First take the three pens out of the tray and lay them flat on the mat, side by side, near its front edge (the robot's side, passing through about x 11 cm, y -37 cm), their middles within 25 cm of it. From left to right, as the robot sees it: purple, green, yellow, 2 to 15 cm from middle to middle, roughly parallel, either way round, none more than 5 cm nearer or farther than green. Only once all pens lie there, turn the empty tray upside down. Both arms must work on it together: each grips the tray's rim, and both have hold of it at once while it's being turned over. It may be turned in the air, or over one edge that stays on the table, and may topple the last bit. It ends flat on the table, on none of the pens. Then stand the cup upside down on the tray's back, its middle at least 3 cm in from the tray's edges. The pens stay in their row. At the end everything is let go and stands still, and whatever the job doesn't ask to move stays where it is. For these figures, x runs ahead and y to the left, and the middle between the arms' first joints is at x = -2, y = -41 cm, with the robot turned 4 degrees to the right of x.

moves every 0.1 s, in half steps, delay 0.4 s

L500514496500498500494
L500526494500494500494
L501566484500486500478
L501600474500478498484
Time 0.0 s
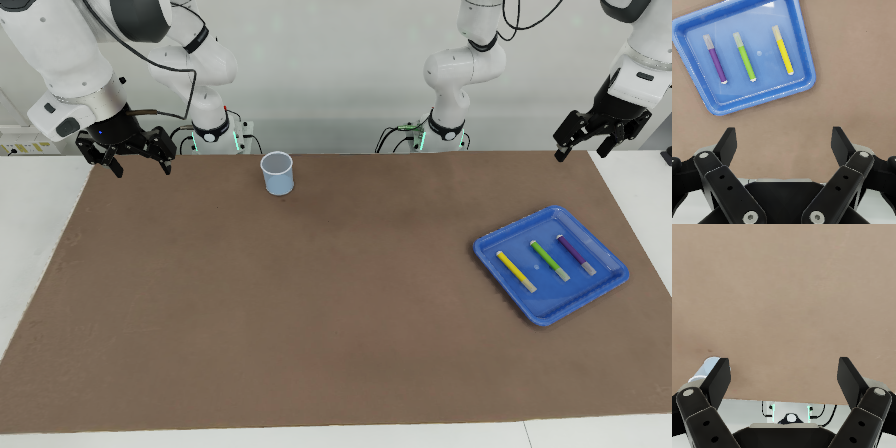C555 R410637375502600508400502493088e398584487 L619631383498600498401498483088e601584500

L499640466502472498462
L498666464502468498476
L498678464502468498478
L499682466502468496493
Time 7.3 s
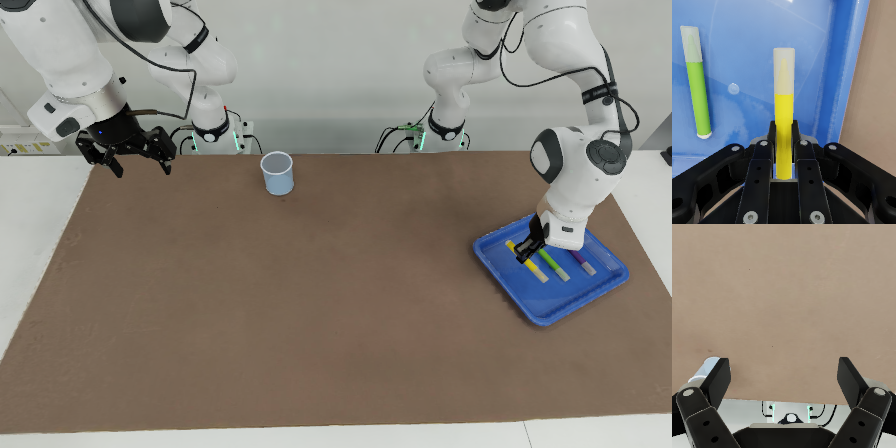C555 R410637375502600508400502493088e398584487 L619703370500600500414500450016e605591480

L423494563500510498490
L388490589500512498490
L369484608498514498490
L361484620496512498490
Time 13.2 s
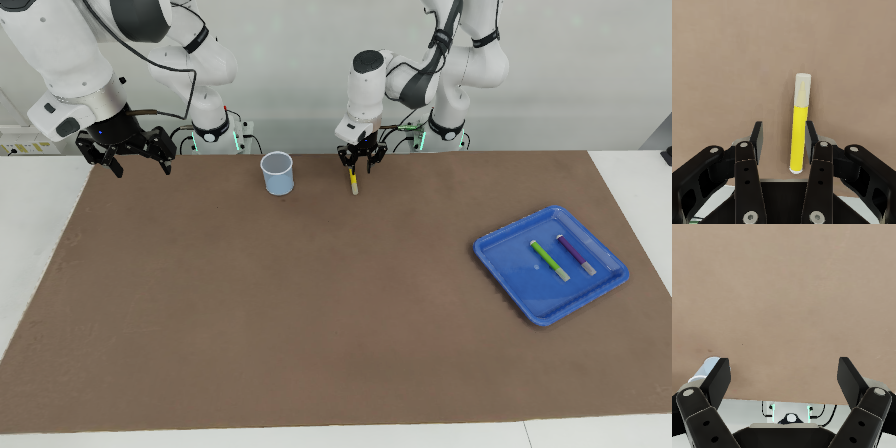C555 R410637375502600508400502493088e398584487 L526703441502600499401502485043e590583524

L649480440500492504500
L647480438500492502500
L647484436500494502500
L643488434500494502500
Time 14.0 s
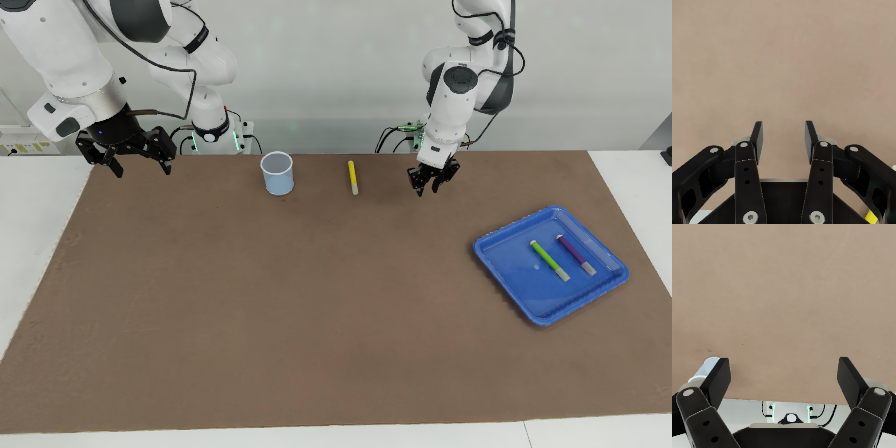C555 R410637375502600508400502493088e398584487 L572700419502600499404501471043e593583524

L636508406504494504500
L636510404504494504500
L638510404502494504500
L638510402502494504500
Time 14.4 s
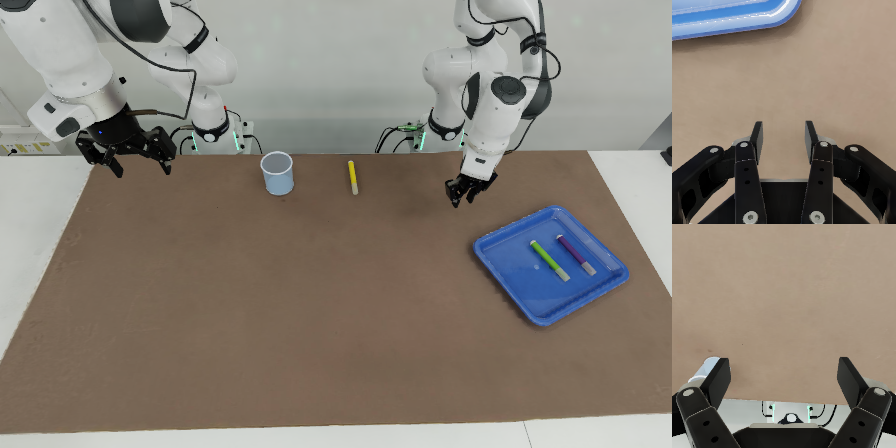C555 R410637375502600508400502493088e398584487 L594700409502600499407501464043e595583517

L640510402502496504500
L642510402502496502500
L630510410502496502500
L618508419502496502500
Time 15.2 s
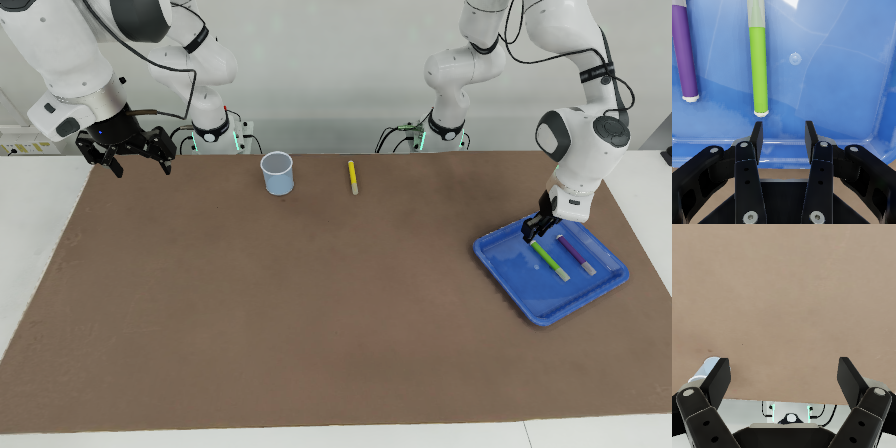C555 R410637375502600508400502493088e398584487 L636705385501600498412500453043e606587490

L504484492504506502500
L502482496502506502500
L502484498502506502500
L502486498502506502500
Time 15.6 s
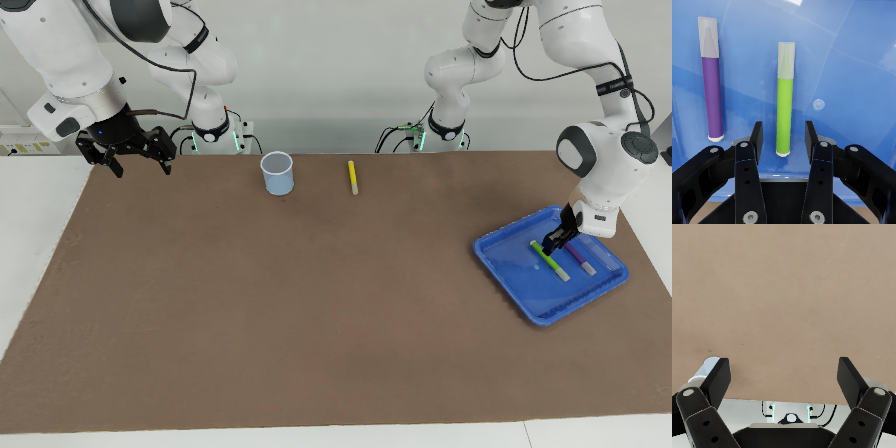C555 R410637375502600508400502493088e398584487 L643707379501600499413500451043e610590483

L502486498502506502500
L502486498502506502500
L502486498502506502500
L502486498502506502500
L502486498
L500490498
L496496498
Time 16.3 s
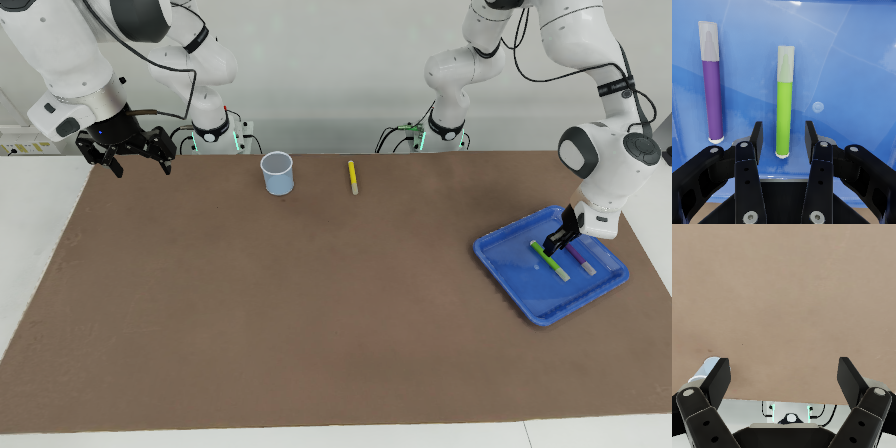C555 R410637375502600508400502493088e398584487 L643707379501600499412501452043e610590483

L494500500
L492500500
L492500500
L492500500
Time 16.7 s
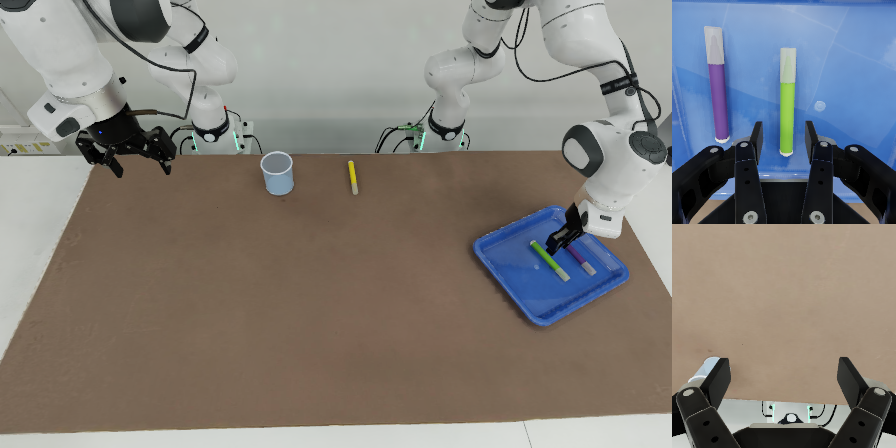C555 R410637375502600508400502493088e398584487 L644705379501600500412501453043e610590483

L492500500
L492500500
L494500500
L496500500
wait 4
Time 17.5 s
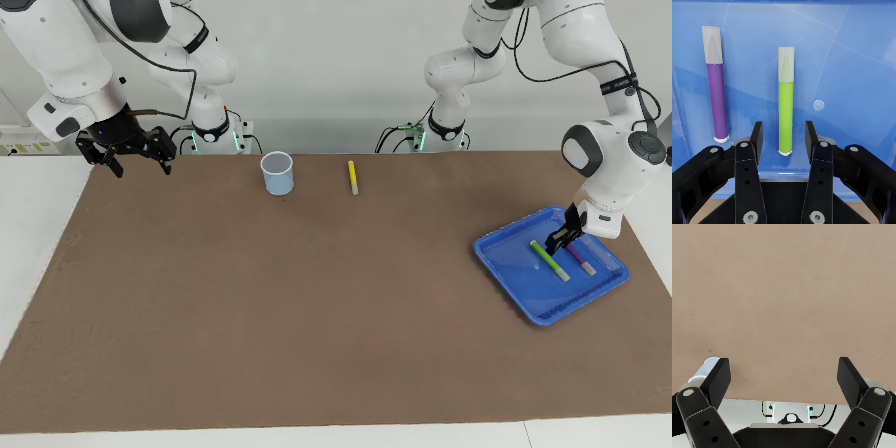C555 R410637375502600508400502493088e398584487 L644705379501600500411501454043e610590483

hold
hold
hold
L498508500
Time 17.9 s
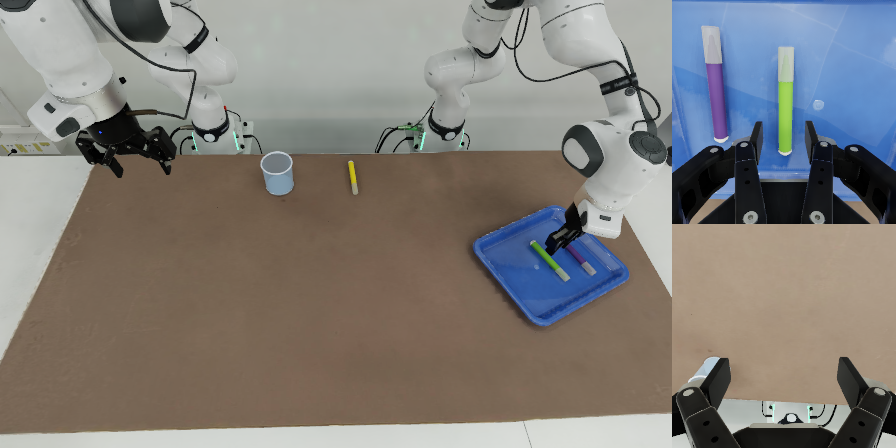C555 R410637375502600508400502493088e398584487 L644705379500600500411500454043e610590483

L498514500
L498534500
L500552498
L500556498
L500554496
L500544498
L500534500
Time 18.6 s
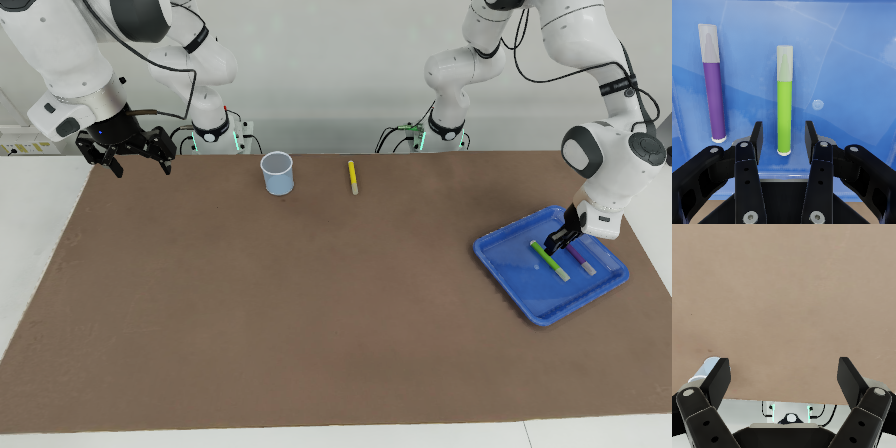C555 R410637375502600508400502493088e398584487 L643707379500600501411500454043e610591481

L500526502
L498524502
L498520502
L498518502
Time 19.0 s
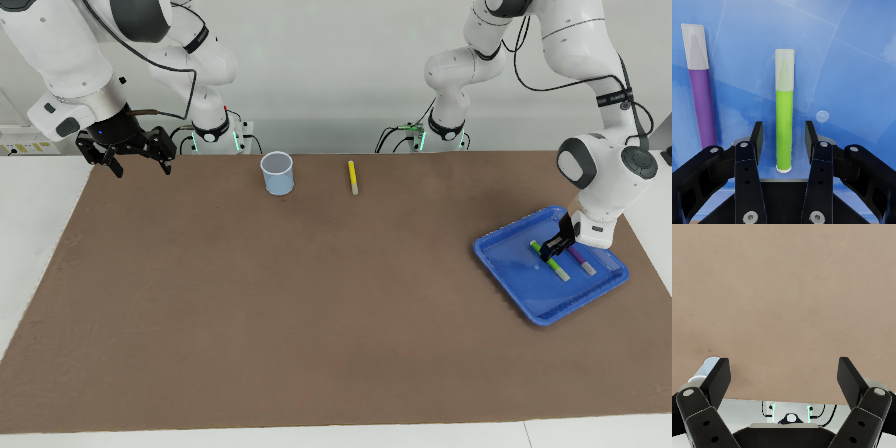C555 R410637375502600508400502493088e398584487 L644714379500600501411500454043e611593478

L498514502496500500460
L498512502496500500460
L500510502496500500460
L500508502496500498475
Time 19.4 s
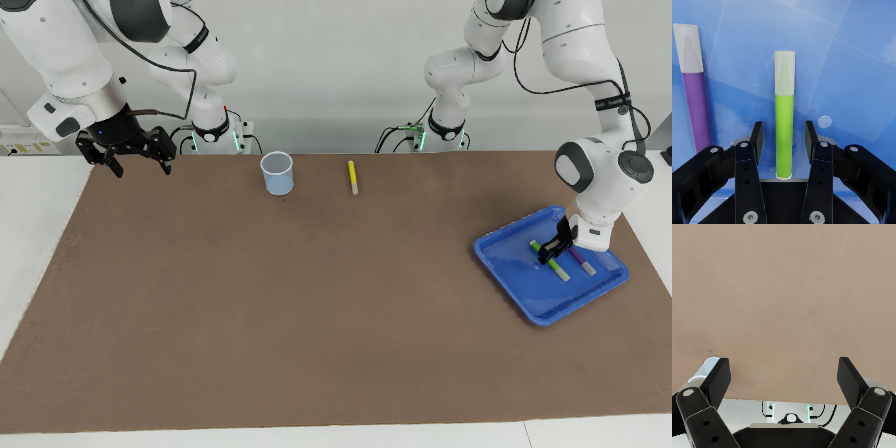C555 R410637375502600508400502493088e398584487 L644716379500600501411500454043e611593477

L500508502496500498485
L500508504498500498485
L500508504498500498485
L500508504
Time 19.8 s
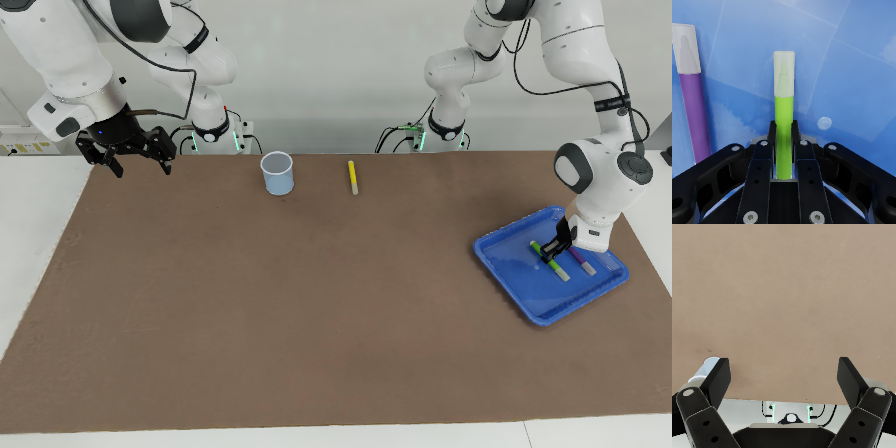C555 R410637375502600508400502493088e398584487 L644716378499600501411500454016e611593477

L500508504
L500508504
L500508504
L500494504
L500482504
L500450504
L500418504
L500408504
L500408506
L500432508
L500456508
L500476508
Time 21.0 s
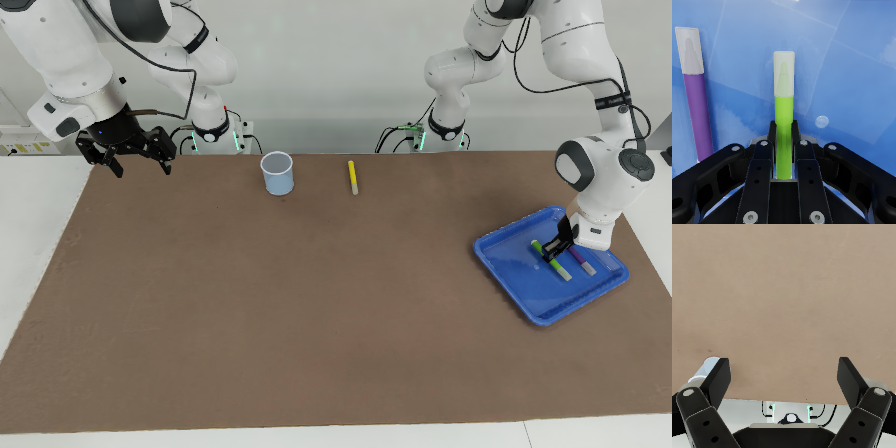C555 R410637375502600508400502493088e398584487 L644711378500600500411500454016e611592479

L502484508
L502484506
L502484506
L502484506
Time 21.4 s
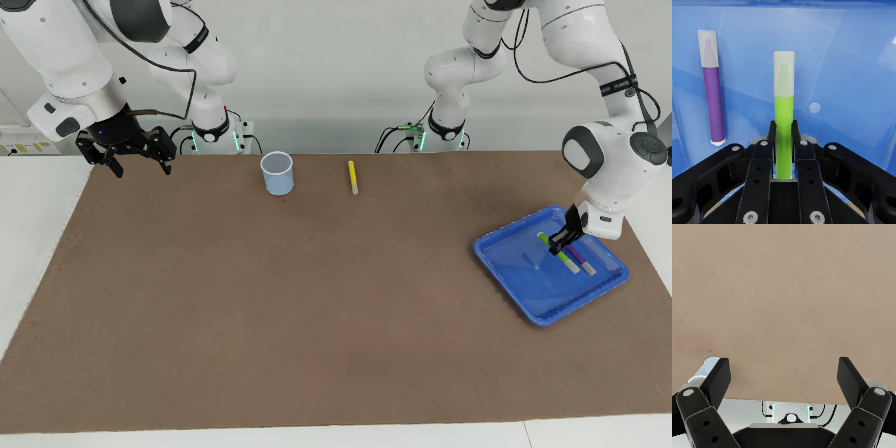C555 R410637375502600508400502493088e398584487 L643705378500600499411500454016e610590482

L502484506
L502484506
L502484506
L502484504
L502488504
L502492502
L502494502
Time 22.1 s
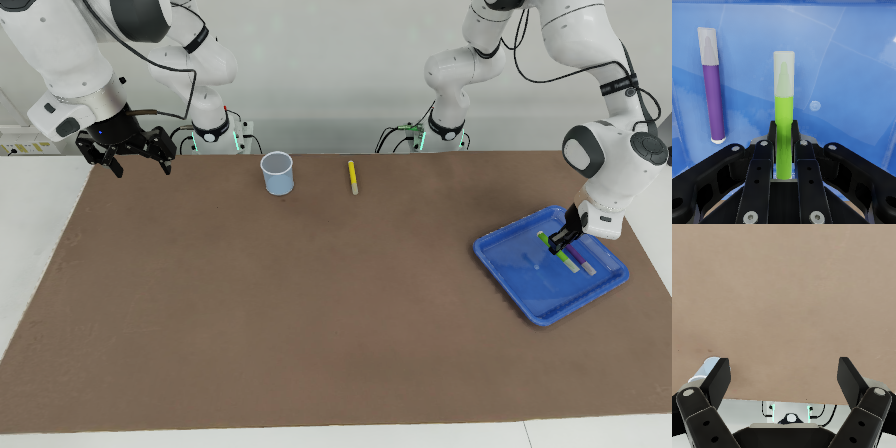C555 R410637375502600508400502493088e398584487 L643704378500600500411500454016e610590482

L502496502
L502496502
L502498502
L502498502
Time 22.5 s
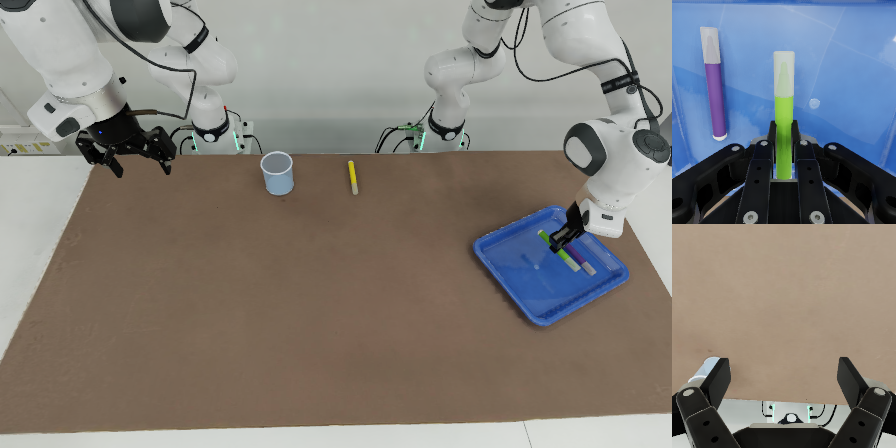C555 R410637375502600508400502493088e398584487 L643703379500600500411500454016e609590483

hold
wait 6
L490498508
L479498515500500500490
L446496536500504500490
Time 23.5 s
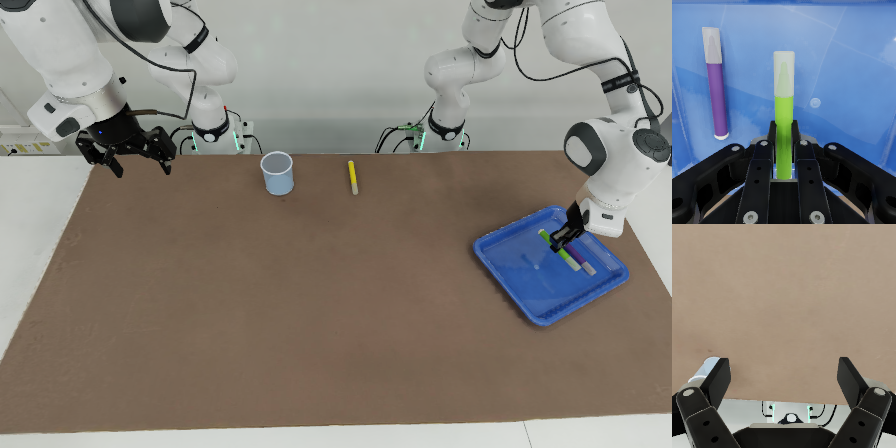C555 R410637375502600508400502493088e398584487 L643703379500600500411500454016e609590483

L415494556498508500490
L380492581498512500490
L360490598498514500490
L351488608496514500490
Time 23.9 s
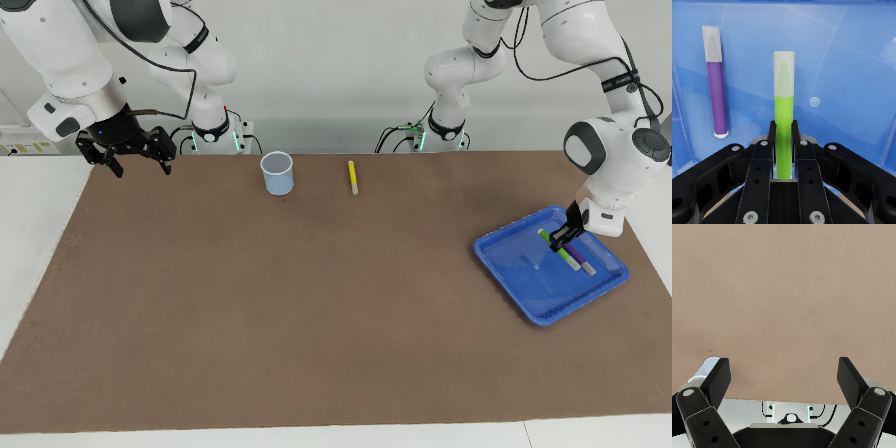C555 R410637375502600508400502493088e398584487 L642702379500600501411500454016e608589485

L351488612494514500490
L353492612494514500490
L353494610492512500490
L351496608492512502490
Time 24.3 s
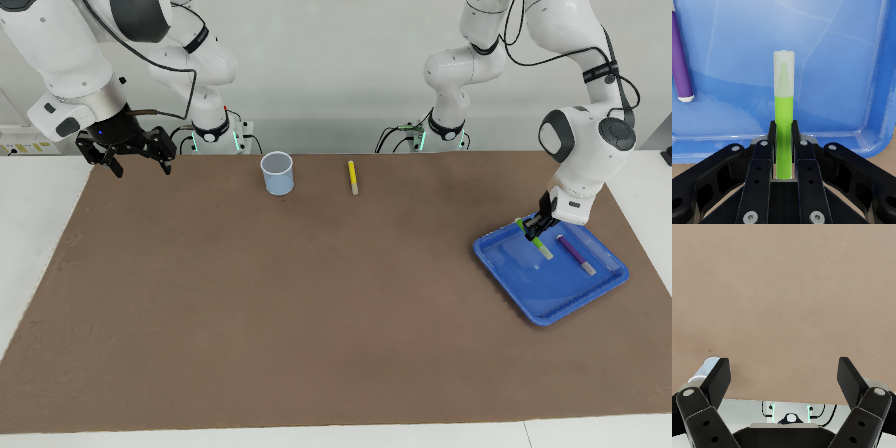C555 R410637375502600508400502493088e398584487 L623701390500600503408501460016e603586495

L349496604492512504490
L349498604494512506490
L351500602494512506490
L351502602494512504490
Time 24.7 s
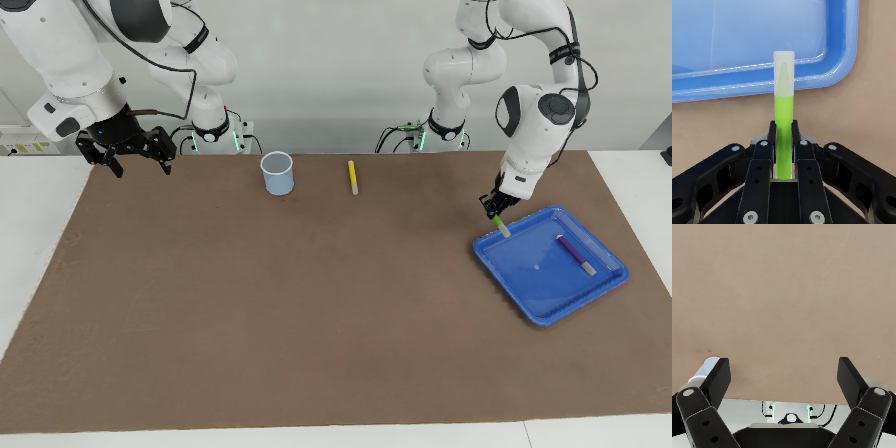C555 R410637375502600508400502493088e398584487 L602700405502600503405503468016e597583511

L351502604494512504490
L351506604496512504490
L353508604496512504490
L355510604498512504490
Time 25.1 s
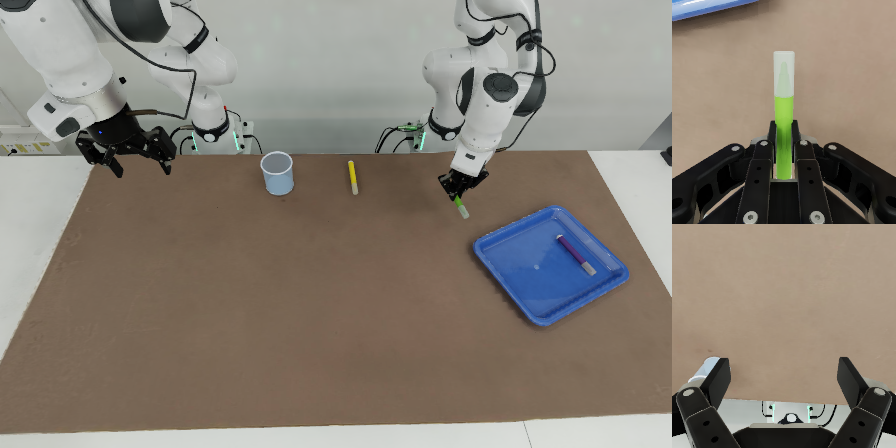C555 R410637375502600508400502493088e398584487 L579699420502600502403502475016e594583525

L357510602498512504490
L364520596498510506490
L370530590498510506490
L401554568498508506490
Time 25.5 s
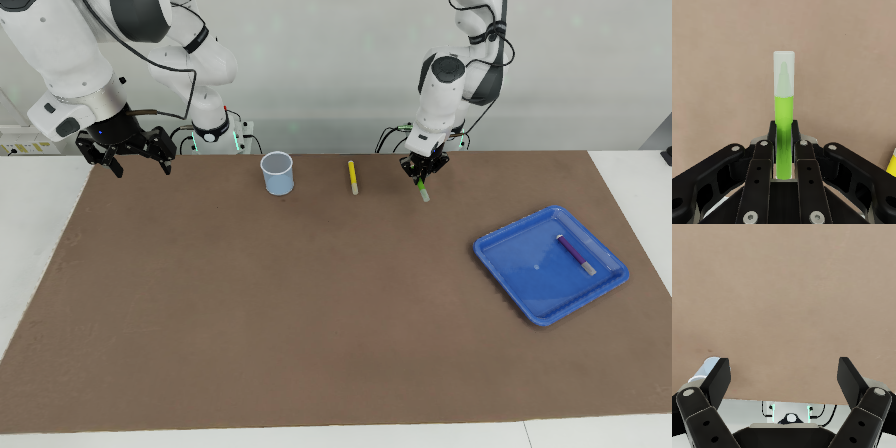C555 R410637375502600508400502493088e398584487 L556701434502600501402502483016e594585534

L426576547498504506490
L455582526502502506490
L469582513504498506490
L476564505506498508490
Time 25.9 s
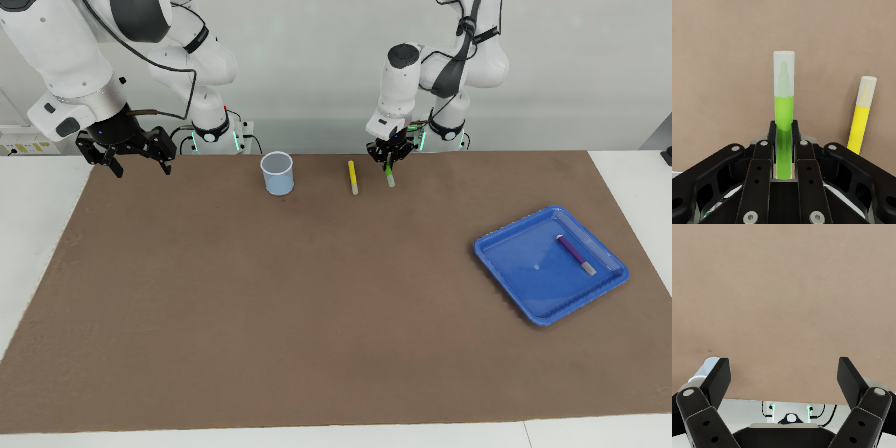C555 R410637375502600508400502493087e398584487 L537703448503600500401503489016e594585537

L478548501506498508490
L480532499504498506490
L482522497502498506490
L484516497502498506527
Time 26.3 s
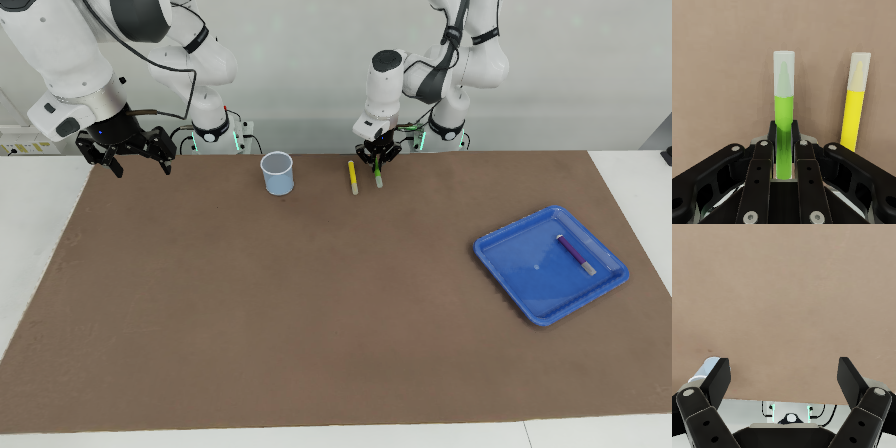C555 R410637375502600508400502493087e398584487 L534713451503600498400503491016e592585534

L486512497502498506527
L486512497502498504527
L486512497502498504517
L486512497502498504505
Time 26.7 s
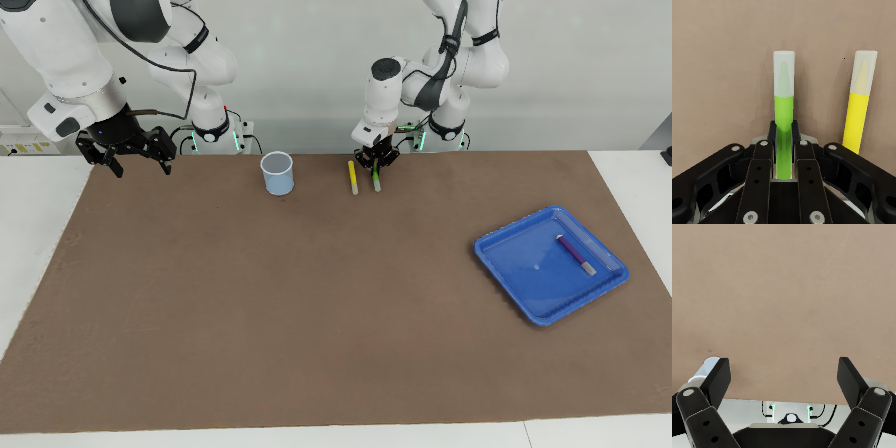C555 R410637375502600508400502493087e398584487 L533715452502600499400502491016e591584531

L486512497
L486512497
L486512497502498504500
L488510499
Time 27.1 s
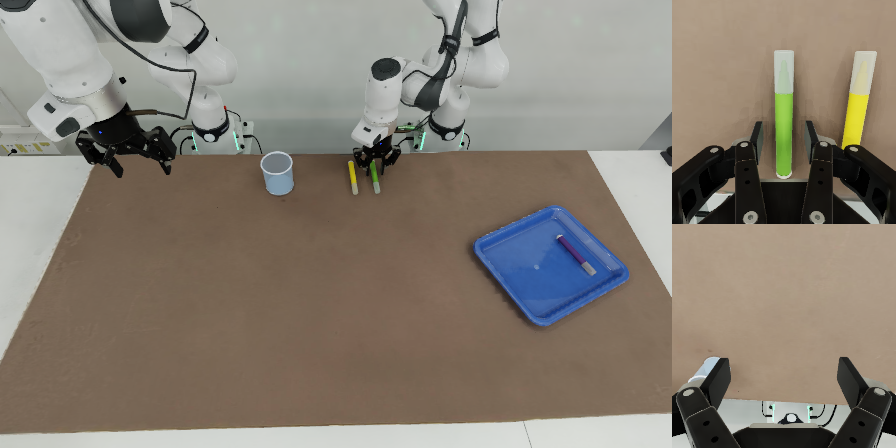C555 R410637375502600508400502493087e398584487 L533715452502600499400502491042e591584530

L490506500
L492502500
L492498498
L492498498
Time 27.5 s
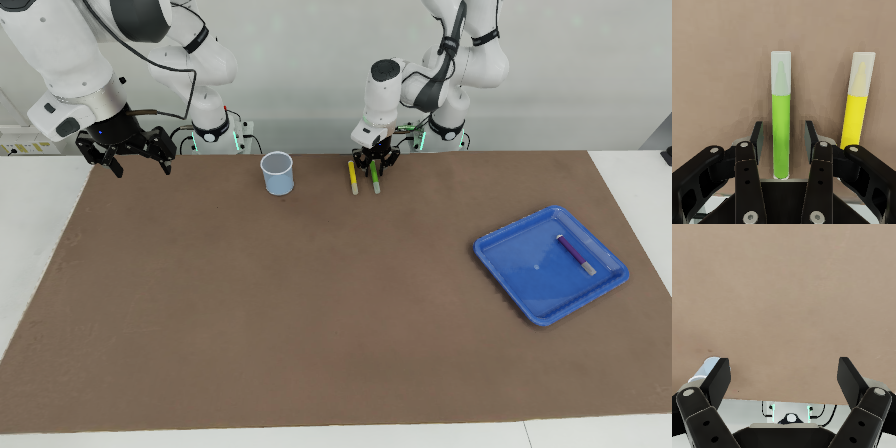C555 R410637375502600508400502493087e398584487 L533716451502600499400501491042e591584530

L492498498
L492498498
L492498498
L492498498
L494498500
L494498500
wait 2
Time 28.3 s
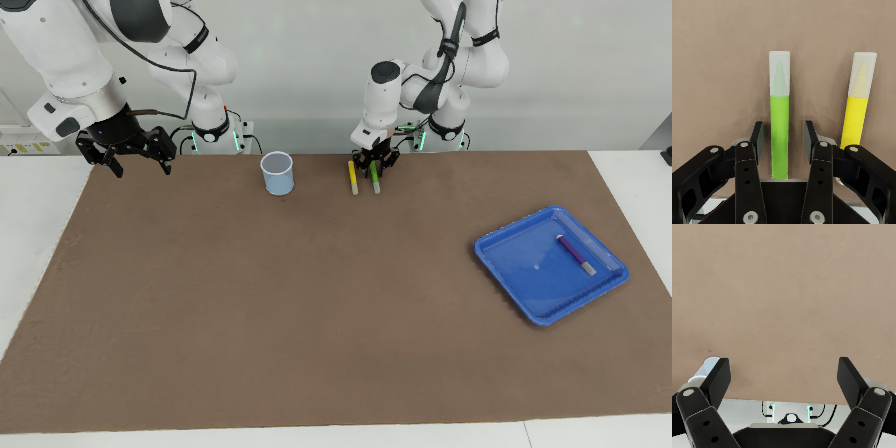C555 R410637375502600508400502493087e398584487 L532717451501600500400501490042e590584529

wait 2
L498490500
L500482500
L502456500
L508430500
L539406486500498500500
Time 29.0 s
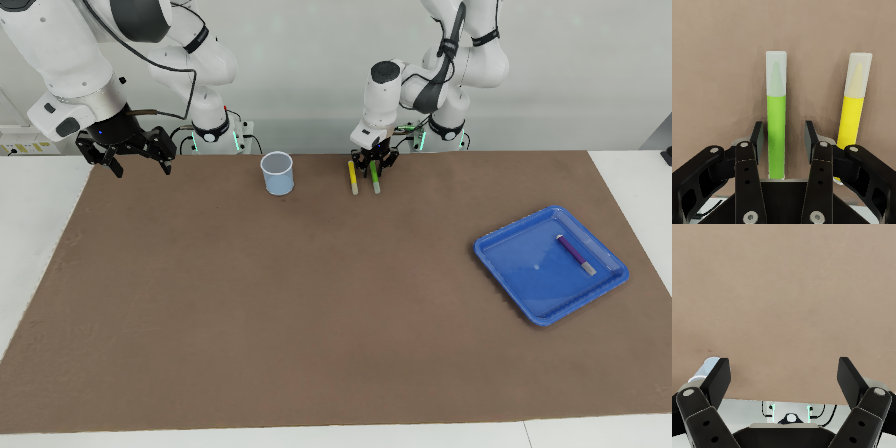C555 R410637375502600508400502493087e398584487 L531717451500600500401500490042e590584529

L571390471
L616408453496496500500
L647432442494494500500
L665458437494492498500
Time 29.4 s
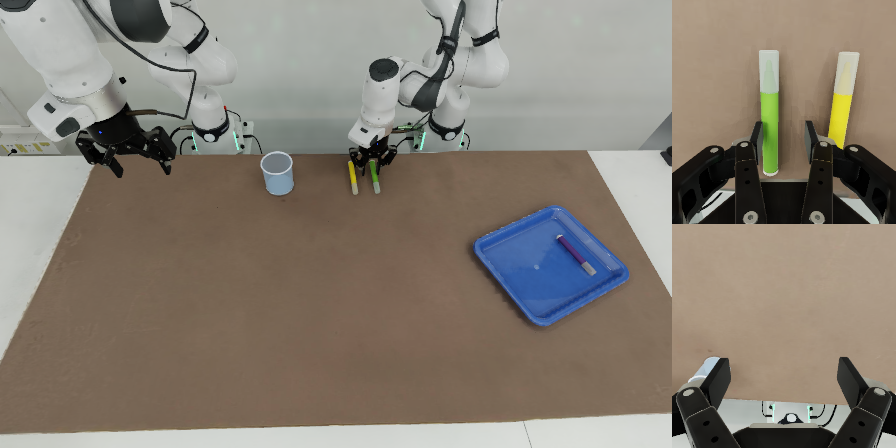C555 R410637375502600508400502493087e398584487 L530712451500600502401500489042e591584531

L677478438496494496500
L679488440496494494500
L675490442498494494500
L671492441498494494500
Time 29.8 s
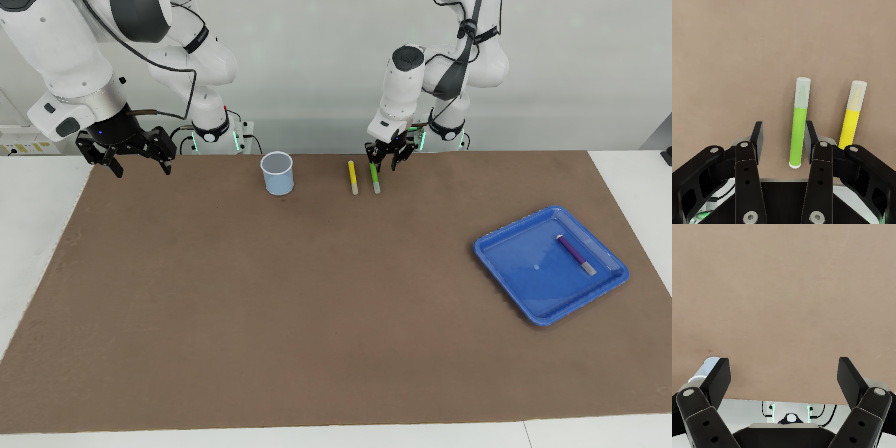C555 R410637375502600508400502493087e398584487 L545701441498600501401498484042e594585536

L667494441498496496500
L661500437500496496500
L657502431500496496500
L656506423502496496500
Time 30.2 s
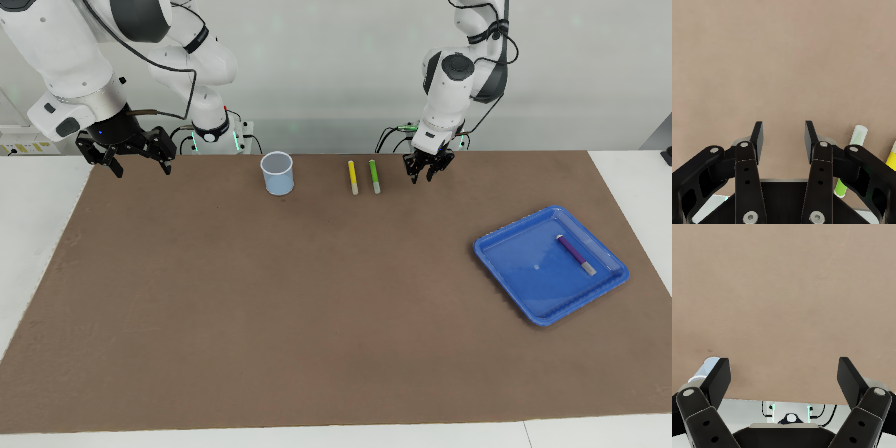C555 R410637375502600508400502493087e398584487 L570699429498600500403498477042e594585535

L654510419502496496500
L656512417502496496500
L656514417502496496500
L658516417502496496500
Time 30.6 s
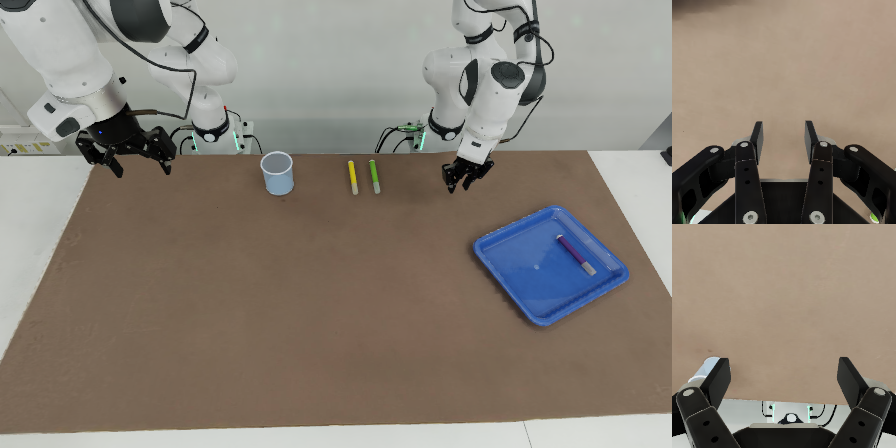C555 R410637375502600508400502493087e398584487 L593699420499600499404498472042e594584529

L658514417504496496500
L658514417504496496500
L660514417504496496500
L660516417504496496500
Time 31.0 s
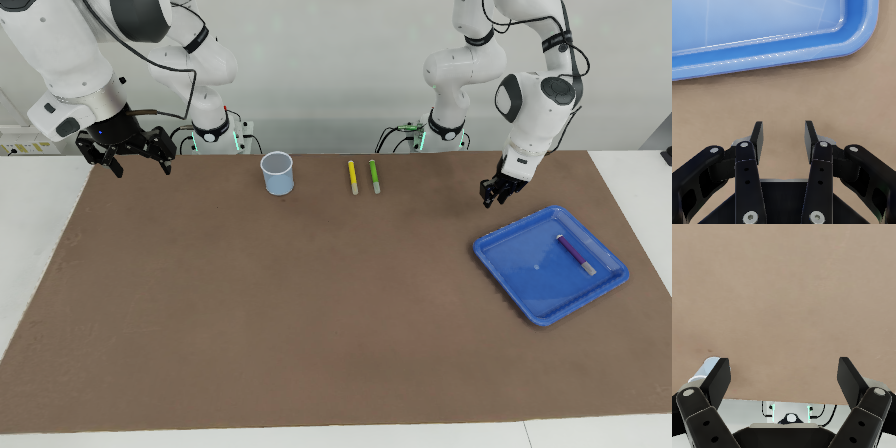C555 R410637375502600508400502493087e398584487 L615700408498600498406498466042e598583515

L662516419504496494500
L647514426504498494500
L633510434506498496500
L600506452506500496500
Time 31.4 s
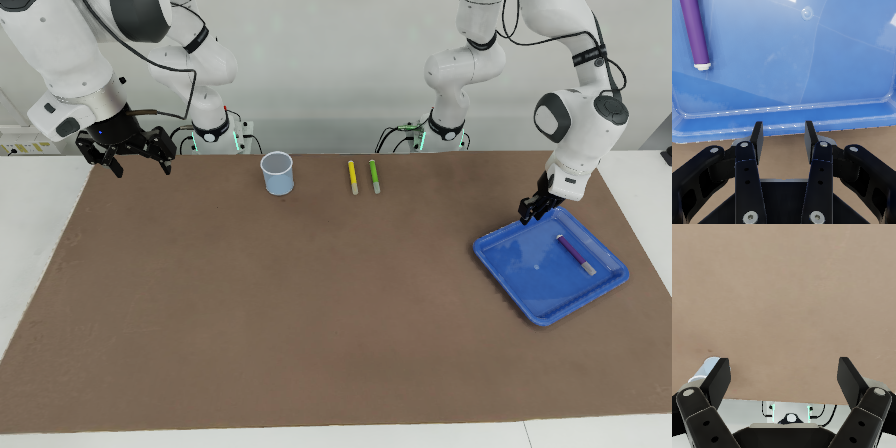C555 R410637375502600508400502493087e398584487 L638702396498600498408497461042e605585500

L572500465506502496500
L541494482504504498500
L522490493504506498500
L512486503504506498500
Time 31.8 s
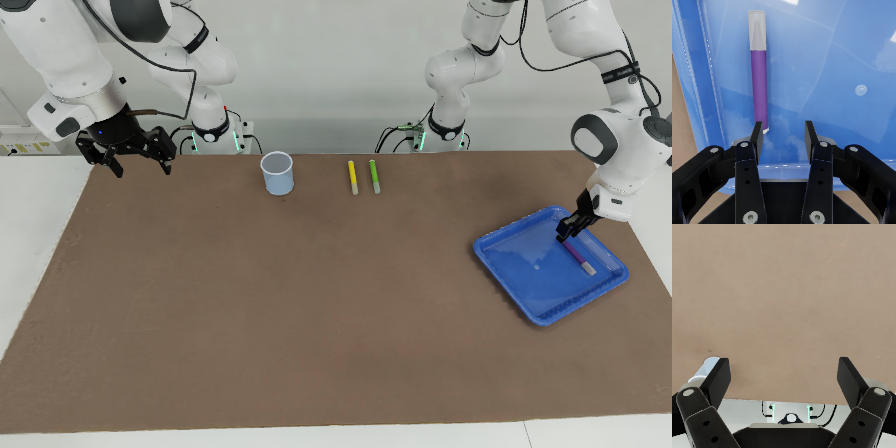C555 R410637375502600508400502493087e398584487 L658706386499600498410498457042e611589487

L508486506502506498500
L508486508502504498500
L508488510502504498500
L508488510502504498500
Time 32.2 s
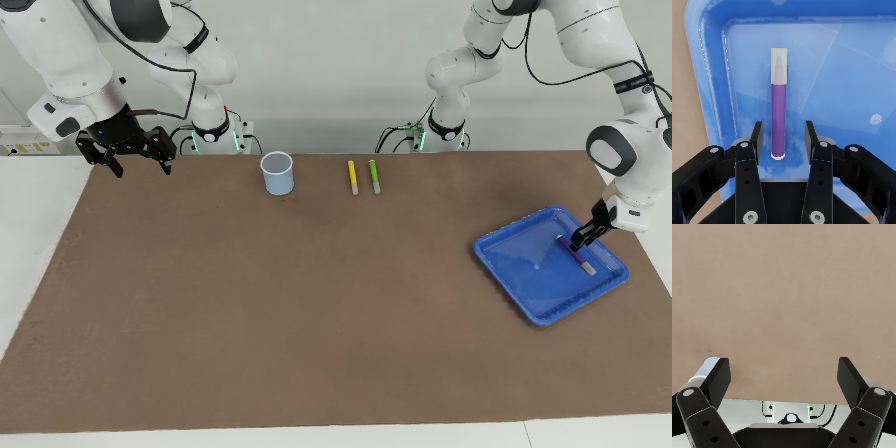C555 R410637375502600508400502493087e398584487 L662707383499600499410499456042e614592481

L508488510502504498500
L508488510502504498500
L508488510502504498500
L506488508502504498500
L504488506
L500488504
L498490504
L496492504
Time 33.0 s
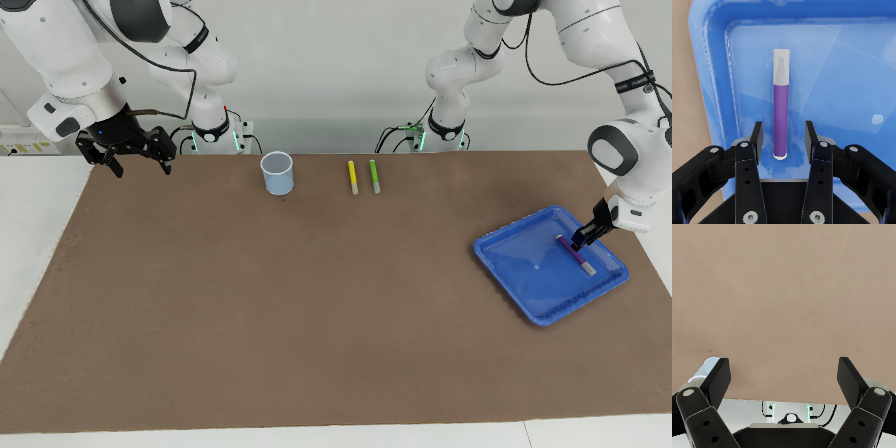C555 R410637375502600508400502493087e398584487 L663706383499600499410499457042e614592481

L496494506
L496494506
L496494506
L496494506
